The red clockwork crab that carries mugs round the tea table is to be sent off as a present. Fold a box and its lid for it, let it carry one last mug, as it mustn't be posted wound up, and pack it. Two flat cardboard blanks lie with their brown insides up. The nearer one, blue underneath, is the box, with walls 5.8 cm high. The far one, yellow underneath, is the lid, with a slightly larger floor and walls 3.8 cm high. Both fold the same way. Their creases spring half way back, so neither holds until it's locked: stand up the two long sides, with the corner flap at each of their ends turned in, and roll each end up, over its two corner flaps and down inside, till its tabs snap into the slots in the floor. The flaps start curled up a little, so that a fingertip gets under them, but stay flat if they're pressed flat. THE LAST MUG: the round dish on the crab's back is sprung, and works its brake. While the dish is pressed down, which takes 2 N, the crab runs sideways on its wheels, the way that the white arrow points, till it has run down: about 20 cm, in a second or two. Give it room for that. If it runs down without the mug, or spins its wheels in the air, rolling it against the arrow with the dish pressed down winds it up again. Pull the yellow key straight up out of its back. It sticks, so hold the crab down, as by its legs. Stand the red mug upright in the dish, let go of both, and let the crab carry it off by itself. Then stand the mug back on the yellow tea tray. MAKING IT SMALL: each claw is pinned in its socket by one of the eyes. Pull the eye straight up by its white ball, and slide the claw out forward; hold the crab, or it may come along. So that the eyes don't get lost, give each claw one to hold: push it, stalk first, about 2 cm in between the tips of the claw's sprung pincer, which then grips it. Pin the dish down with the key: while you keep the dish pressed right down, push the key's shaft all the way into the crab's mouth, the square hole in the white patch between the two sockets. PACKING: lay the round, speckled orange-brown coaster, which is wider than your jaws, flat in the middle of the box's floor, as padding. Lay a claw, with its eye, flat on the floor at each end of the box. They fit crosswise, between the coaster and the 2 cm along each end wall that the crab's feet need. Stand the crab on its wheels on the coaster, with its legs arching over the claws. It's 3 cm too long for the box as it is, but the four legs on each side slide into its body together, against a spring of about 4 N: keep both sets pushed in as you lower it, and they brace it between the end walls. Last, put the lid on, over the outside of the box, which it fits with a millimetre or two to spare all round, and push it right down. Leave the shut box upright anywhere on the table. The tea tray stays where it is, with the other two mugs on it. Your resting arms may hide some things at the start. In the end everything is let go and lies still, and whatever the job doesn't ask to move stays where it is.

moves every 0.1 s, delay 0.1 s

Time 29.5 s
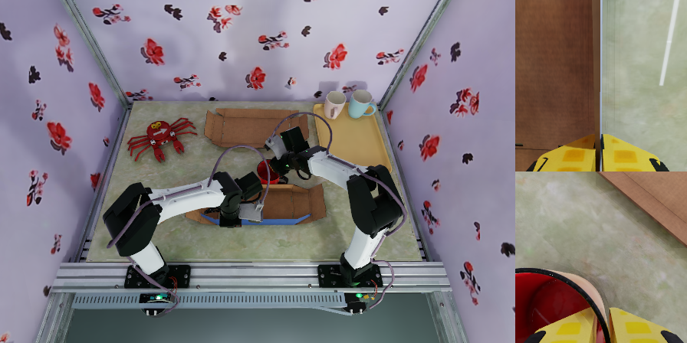C560 R519724388461582542573500569008 L483729335500600502503502400003

R502504497 L497514497
R502504498 L497514497
R502504498 L497514497
R501503498 L497514497
R501502499499500500493 L497514497
R501501499499500500523 L497514497
R501501499499500500523 L497514497
R501501500500500500518 L497514497
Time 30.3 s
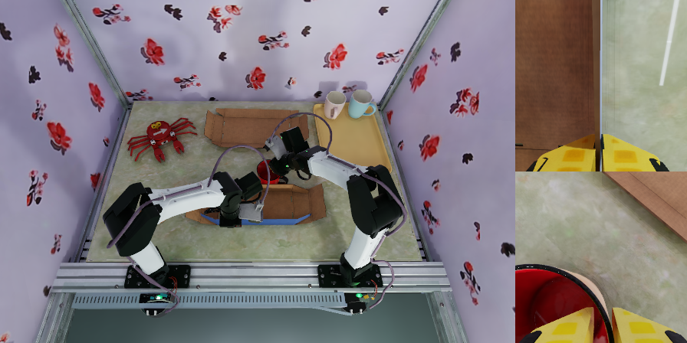C560 R519724386460583540572501569021 L483729335500600502503502400003

R503498508503502500500 L497514497
R502497509504502500500 L497514497
R502497509504502500500 L497514497
R508484503504502500500 L497514497
R514470497503502500500 L497514497
